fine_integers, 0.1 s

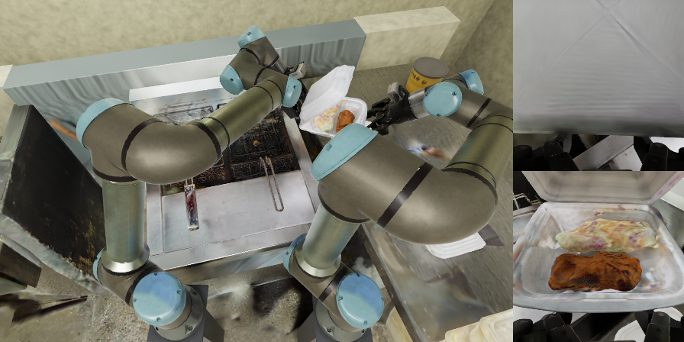R 518 -325 276, 24 66 -71, 94 -33 0, 69. L 576 -157 272, -21 -61 -77, -94 33 0, 69. Camera -150 -7 982, 57 2 -82, 1 -100 -1
51825,-32459,27573,-20881,-14804,-8639,6859,57628,-15657,27186,14555,-20575,5315,6854

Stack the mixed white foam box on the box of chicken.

52739,-33522,26427,-20538,-15132,-8503,6872,57946,-16522,26123,14865,-20366,5364,6860
